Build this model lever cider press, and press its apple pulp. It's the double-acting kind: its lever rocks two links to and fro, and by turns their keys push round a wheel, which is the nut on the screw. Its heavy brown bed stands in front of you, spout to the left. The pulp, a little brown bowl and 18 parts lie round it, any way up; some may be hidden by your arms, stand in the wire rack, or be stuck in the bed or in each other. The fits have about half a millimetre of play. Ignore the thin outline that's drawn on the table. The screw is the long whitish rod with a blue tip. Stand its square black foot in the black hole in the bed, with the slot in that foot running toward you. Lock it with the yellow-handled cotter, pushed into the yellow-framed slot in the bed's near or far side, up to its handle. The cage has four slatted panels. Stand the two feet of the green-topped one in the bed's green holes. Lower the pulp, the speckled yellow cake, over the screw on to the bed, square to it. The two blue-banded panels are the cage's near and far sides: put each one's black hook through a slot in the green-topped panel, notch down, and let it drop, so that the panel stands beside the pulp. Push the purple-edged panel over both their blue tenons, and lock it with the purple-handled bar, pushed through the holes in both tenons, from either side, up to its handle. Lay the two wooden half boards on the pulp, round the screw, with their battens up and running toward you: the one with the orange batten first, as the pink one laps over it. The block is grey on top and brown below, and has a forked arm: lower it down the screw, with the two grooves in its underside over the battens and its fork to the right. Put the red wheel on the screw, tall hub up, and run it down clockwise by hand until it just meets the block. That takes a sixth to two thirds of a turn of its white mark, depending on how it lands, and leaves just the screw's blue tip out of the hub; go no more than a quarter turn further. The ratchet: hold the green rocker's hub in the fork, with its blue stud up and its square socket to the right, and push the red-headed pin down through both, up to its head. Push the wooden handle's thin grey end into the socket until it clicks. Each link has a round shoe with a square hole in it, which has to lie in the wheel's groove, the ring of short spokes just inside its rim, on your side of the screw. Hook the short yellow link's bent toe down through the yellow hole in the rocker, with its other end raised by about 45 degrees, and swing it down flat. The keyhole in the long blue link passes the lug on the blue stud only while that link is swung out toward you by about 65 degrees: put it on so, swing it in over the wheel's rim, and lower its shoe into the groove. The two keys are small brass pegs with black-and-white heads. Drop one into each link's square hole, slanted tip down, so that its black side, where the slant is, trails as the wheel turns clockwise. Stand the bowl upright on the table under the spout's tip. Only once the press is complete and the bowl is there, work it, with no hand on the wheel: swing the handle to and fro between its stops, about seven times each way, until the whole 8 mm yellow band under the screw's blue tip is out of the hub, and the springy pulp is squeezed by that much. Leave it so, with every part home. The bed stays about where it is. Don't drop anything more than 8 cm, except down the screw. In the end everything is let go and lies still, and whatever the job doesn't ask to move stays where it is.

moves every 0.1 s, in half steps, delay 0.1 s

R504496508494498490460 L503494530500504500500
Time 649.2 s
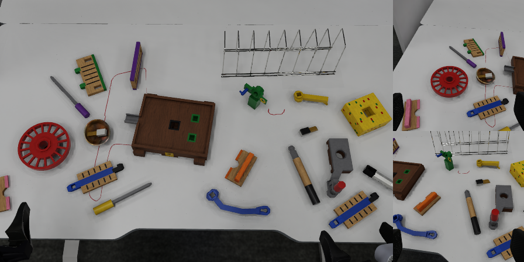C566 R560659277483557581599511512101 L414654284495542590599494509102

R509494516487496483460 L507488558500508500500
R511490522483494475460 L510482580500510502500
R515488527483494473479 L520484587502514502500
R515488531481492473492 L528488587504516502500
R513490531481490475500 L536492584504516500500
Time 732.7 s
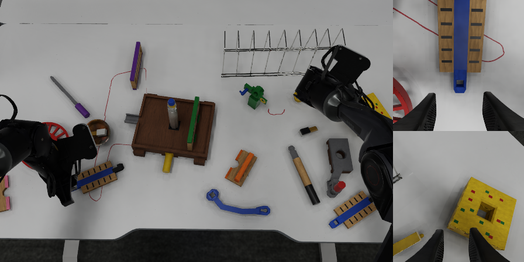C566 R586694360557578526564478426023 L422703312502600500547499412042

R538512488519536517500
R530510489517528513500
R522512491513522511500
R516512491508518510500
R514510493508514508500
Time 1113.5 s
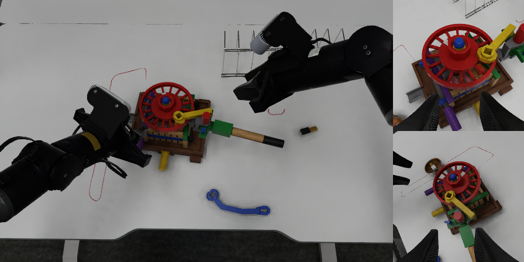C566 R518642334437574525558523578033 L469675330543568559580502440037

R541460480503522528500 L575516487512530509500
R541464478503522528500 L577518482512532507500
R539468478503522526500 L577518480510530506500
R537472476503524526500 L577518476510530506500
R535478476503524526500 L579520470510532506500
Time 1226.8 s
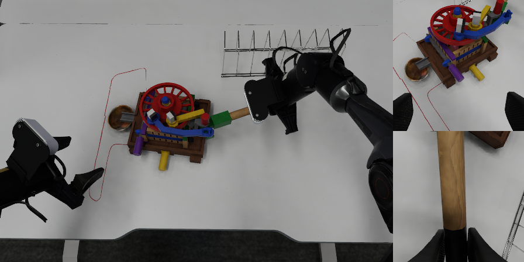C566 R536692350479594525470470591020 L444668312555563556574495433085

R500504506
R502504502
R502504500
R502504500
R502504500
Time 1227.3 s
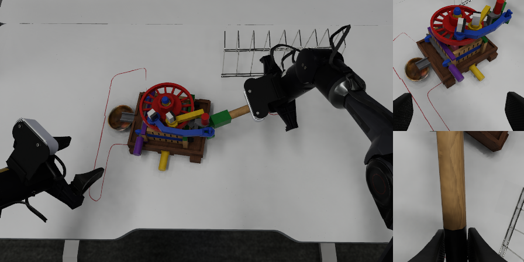C566 R535692352477594524467469589020 L444668312555563556574495433085

R502504500
R502502500
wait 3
R509502476500516500500
R516504453498532500500
R519502435500546500500
R517496433502550500500
R509494434504550500500
R503494432506550500500
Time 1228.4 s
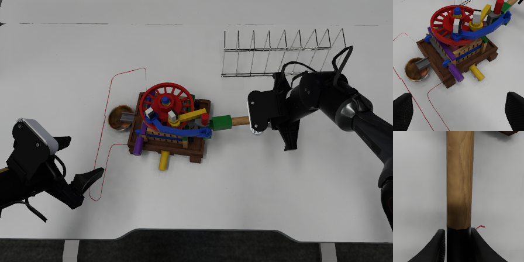C566 R538693340484595526491473596020 L444668312555563556574495433085

R495496432506550500500
R491496432504548500500
R485494435504548500500
R481494433504550500500
R473496433504550502500
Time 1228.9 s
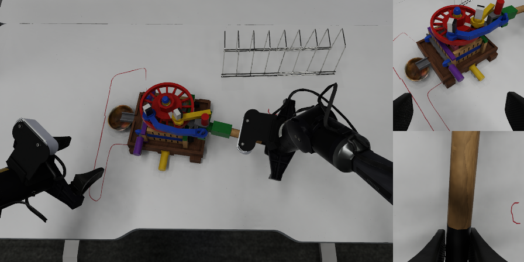C566 R537693326496595530524472593020 L444668312555563556574495433085

R469496433504550502500
R465498434502550500500
R463498436502550500500
R476496457502534500500
R491496478502516500500
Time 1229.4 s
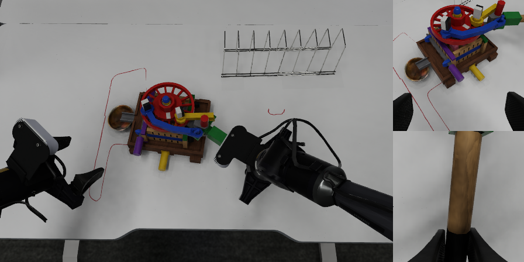C566 R529693313507595530555471578020 L444668312555563556574495433085

R515498511502486498500
R534498537504466498500
R541498554504454498500
R535496560504448500500
R525496565504446502500
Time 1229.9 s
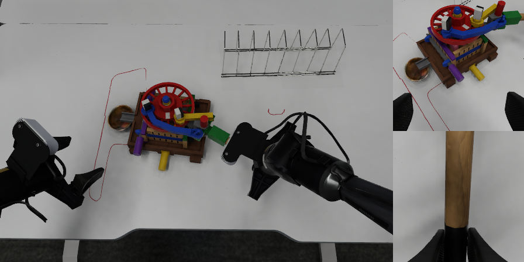C566 R534693318505595531544470585020 L444668313555563556574495433085

R517494569504446502500
R511496574504448502500
R507496576504448502500
R500496578506448502500
R496494578506448502500
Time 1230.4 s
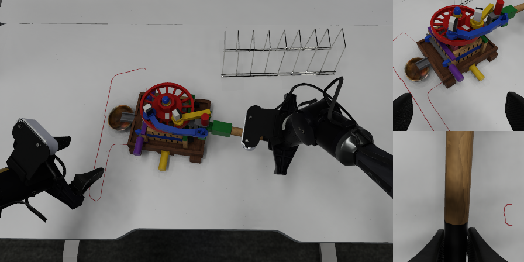C566 R539693334491595530509471595020 L444668313555563556574495433085

R491496574504448500500
R487496571502448500500
R479496569502448500500
R475496567500448500500
R480496541500466500500
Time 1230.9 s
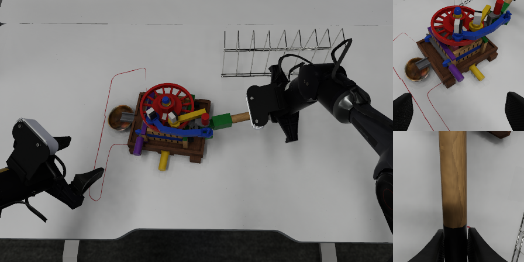C566 R537693350480595526473470592020 L444668313555563556574495433085

R489498517500482502500
R503500478500512502500
R512502453500532502500
R513500435500546502500
R513496433502548500500
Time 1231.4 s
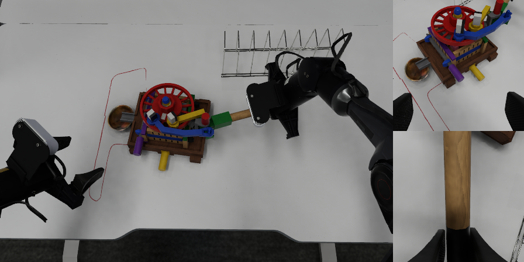C566 R538694347480595524477472593020 L444668313555563556574495433085

R507494432504548500500
R503494432504550500500
R497494432506550500500
R491496432506550500500
R485496433506550500500
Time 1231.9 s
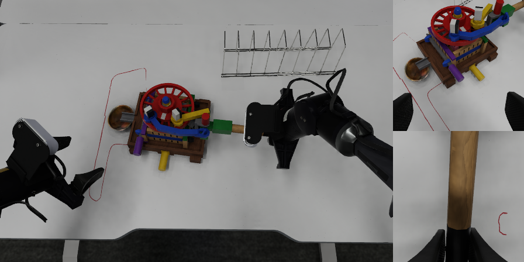C566 R538694331491595529511472595020 L444668313555563556574495433085

R479496431504550502500
R473496433504548502500
R469496435504548502500
R465496436502550500500
R463496436502550500500
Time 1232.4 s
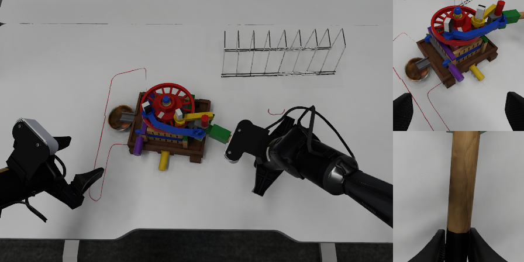C566 R532693318503595531543471585020 L444668313555563556574495433085

R476496457502534500500
R489496478502516500500
R515498511502486498500
R532498537502466498500
R538498552504454498500
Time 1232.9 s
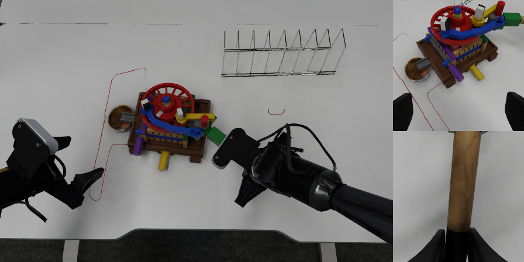C566 R530693314508595530555470578020 L444668313555563556574495433085

R535496560504448500500
R527494563504446502500
R519494569504446502500
R511496574504446502500
R507498576504448502500
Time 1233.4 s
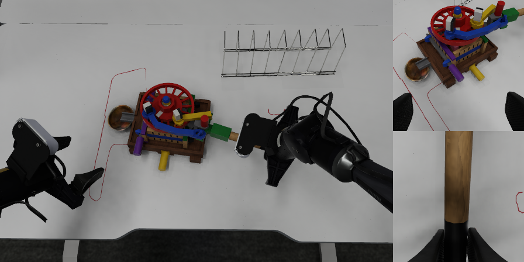C566 R538693327497595530522472593020 L444668313555563556574495433085

R500496578506448502500
R496494578504448502500
R494496550504464502500
R492496540502468500500
R490498541502470500500
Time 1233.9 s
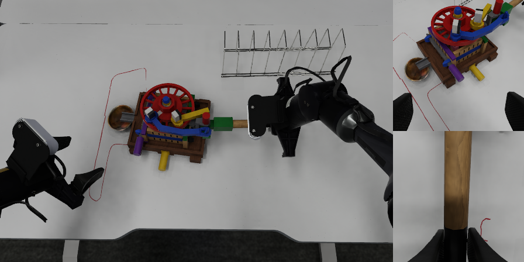C566 R539693340486595529493470595020 L444668313555563556574495433085

R488498543502470500500
R491496528502480500500
R491496522500484502500
R489496521500484502500
R489498523500484502500
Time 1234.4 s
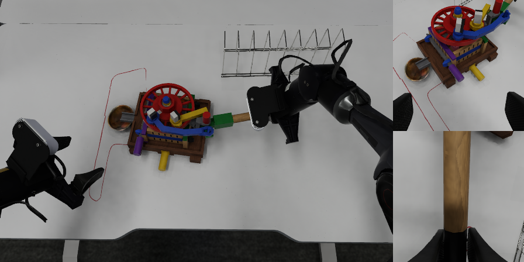C566 R538693347481595526478470593020 L444668313555563556574495433085

R489498521502486500500
R491498516502488500500
R491496516500488500500
R491496516500488502500
R491496512500490502500
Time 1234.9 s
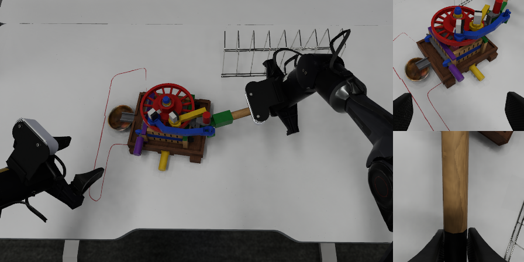C566 R537693350479595524470470591020 L444668313555563556574495433085

R492498506
R494498504
R496498502
R496498502
R496498502
R496496502
R496498502
R498498500
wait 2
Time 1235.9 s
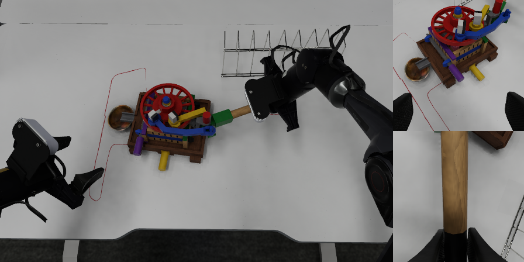C566 R536693352478595523467470589020 L444668313555563556574495433085

R507500476500516500500
R514502453500534500500
R519502435500546500500
R517500431502548498500
R513498431504548498500
R509498432504548498500
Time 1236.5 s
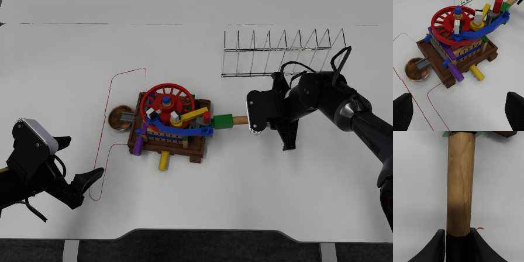C566 R538694341484595526491472596020 L444668313555563556574495433085

R503498430504550498500
R499500428502550498500
R493500426502550500500
R487500429502548500500
R481500433502548498500
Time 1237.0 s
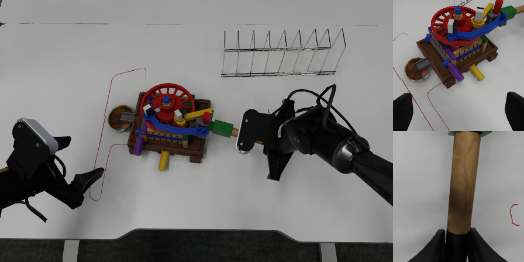C566 R536693326495595531525471593020 L444668313555563556574495433085

R477500433502548498500
R471500433500550498500
R469500435500550498500
R482500457502532498500
R495500478502514496500
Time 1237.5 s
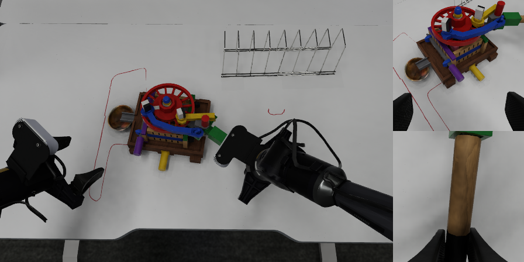C566 R528693314506595531556471578020 L444668313555563556574495433085

R521500511502486494500
R538502534502466494500
R547502554502454496500
R543500560502448498500
R533498565504446500500
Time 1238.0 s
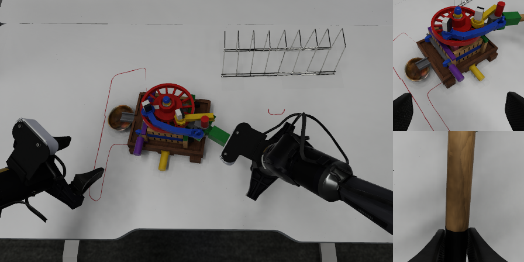C566 R533693318504595531545471584020 L444668313555563556574495433085

R525496569504446500500
R517498573504446500500
R513500575504446498500
R508498578504448498500
R503498576504448498500
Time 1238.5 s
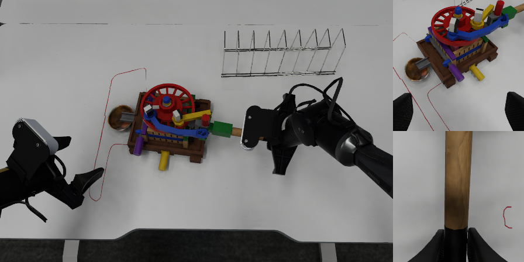C566 R538693332491595530512471595020 L444668313555563556574495433085

R497498572502448498500
R491500570502448498500
R485500569502448498500
R481498567500448498500
R486498543500466500500
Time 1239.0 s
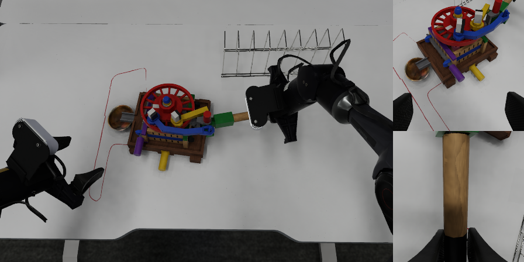C566 R537693350480595526474470592020 L444668313555563556574495433085

R495500516500482500500
R507502478500510500500
R516504453498530500500
R519504435498544500500
R519500431502548498500
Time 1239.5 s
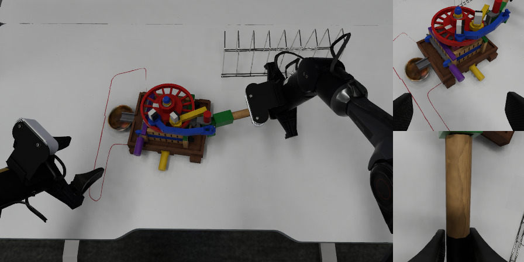C566 R537694347480595525478471593020 L444668313555563556574495433085

R515498429504548498500
R509498430504550498500
R503500430502550498500
R499502426500548498500
R493502426500548498500
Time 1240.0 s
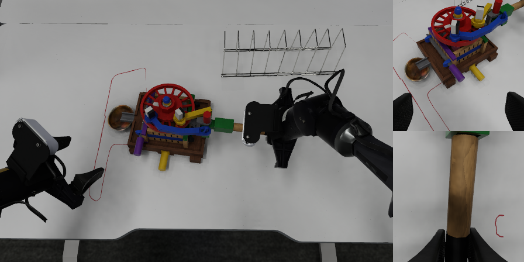C566 R537694332490595530512471595020 L444668313555563556574495433085

R489500426502548498500
R481500429502550498500
R477500431502550498500
R473500433500550498500
R469500435500548498500
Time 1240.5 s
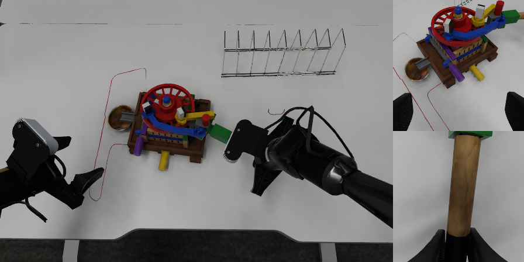C566 R531693317503595531548471583020 L444668313555563556574495433085

R482500457502532498500
R495500476502516498500
R521500511502488496500
R538502534502466494500
R544502552502452496500
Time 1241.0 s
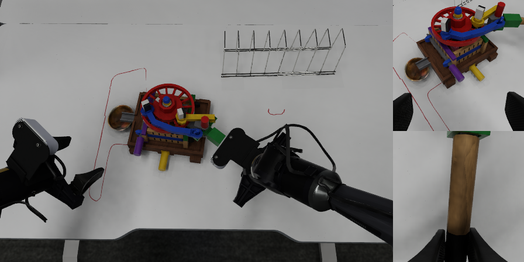C566 R529693314507595531556471578020 L444668313555563556574495433085

R543498560504448498500
R533496565504446500500
R525496571504446500500
R517498575504446500500
R513500575504446498500
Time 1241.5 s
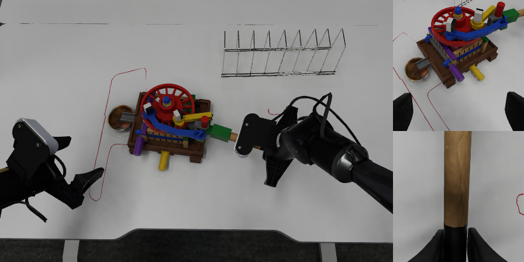C566 R538694327495595530523472593020 L444668313555563556574495433085

R506498578504446500500
R501496576504448500500
R502498548502464498500
R498500540502468498500
R496500540500470498500
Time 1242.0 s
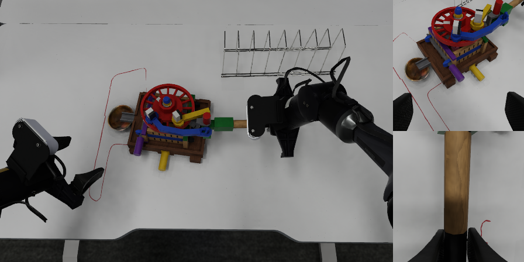C566 R538693340486595529495470595020 L444668313555563556574495433085

R494500542500468498500
R497500528500478498500
R497500522502482500500
R495500520500484500500
R495500520500484500500
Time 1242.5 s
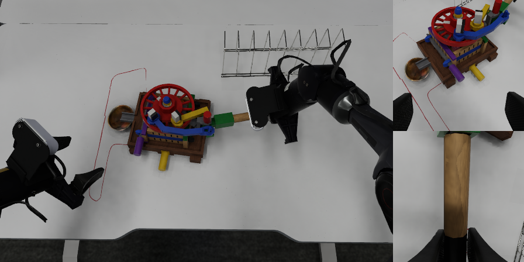C566 R537694347481595526478470593020 L444668313555563556574495433085

R495500518500486500500
R495500518500488500500
R495500518500488498500
R495498518500488498500
R497498512500490500500
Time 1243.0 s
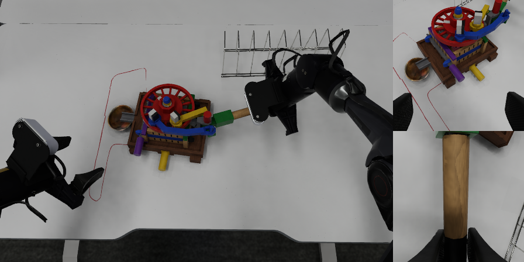C566 R536694351479595524469470590020 L444668313555563556574495433085

R498500506
hold
hold
hold
hold
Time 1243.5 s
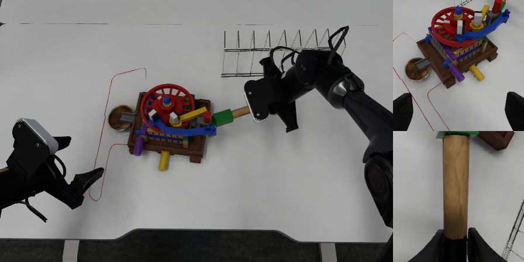C566 R536694352478595523467470589020 L444668313555563556574495433085

hold
R509500480500516500500
R516502459500530500500
R519502441500542500500
R519500435502544498500
R513500433504544498500
R509498434504544498500
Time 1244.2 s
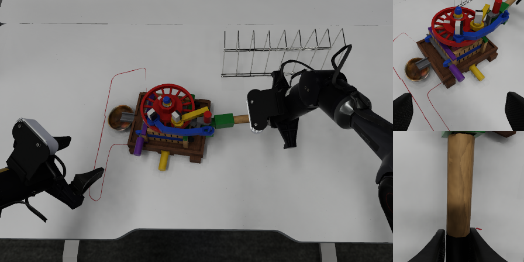C566 R538694342483595526489472595020 L444668313555563556574495433085

R503498434502544498500
R501500432500544498500
R495502428500544498500
R491502428502544498500
R487502435502540498500
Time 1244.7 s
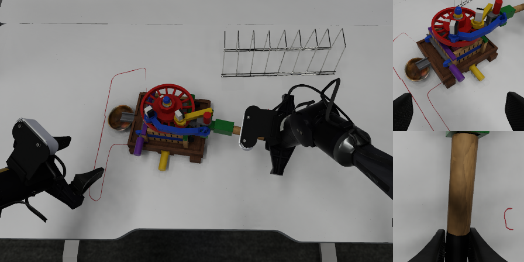C566 R536694327494595531523471593020 L444668313555563556574495433085

R488502447502536498500
R490502454500530498500
R497500468500518498500
R497500470500512498500
R497500472500510496500
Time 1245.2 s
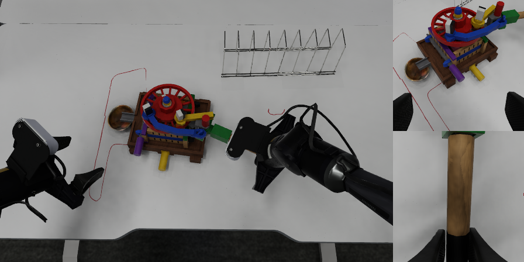C566 R533694321500595532542471586020 L444668313555562556574495433085

R497502472500512496500
R497502474500510496500
R497500474500510496500
R497500476500508496500
R497500476500508496500
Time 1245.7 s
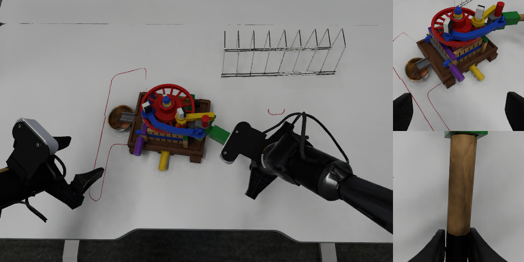C566 R531694317504595531550471582020 L444668313555562556574495433085

R499500482
R503500486
R506500490
R506500492
R506500492
